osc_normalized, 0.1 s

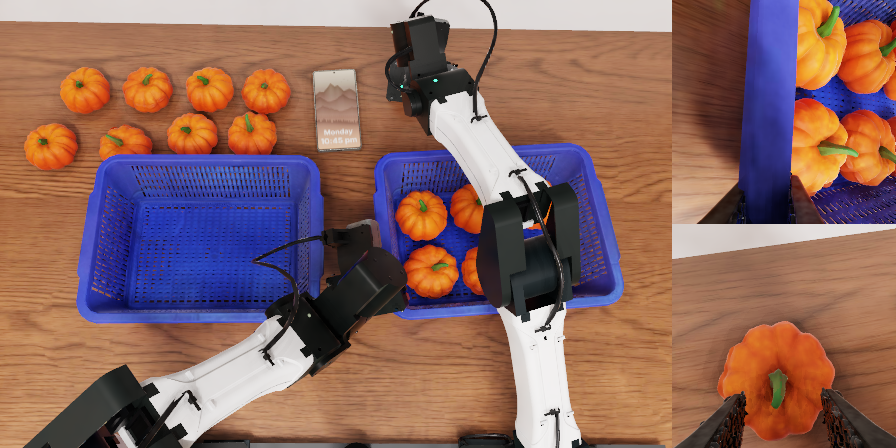R 616 -112 78, 67 -12 -74, -14 -99 3, 36. L 269 -49 92, 53 -45 -72, 6 -82 57, 17. Camera 46 35 896, 35 -1 -94, 1 -100 1

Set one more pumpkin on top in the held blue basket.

[0.028, 0.003, -0.068, 0.000, 0.000, 0.000, 0.27, 0.000, 0.000, 0.000, 0.000, 0.000, 0.000, 1.00]
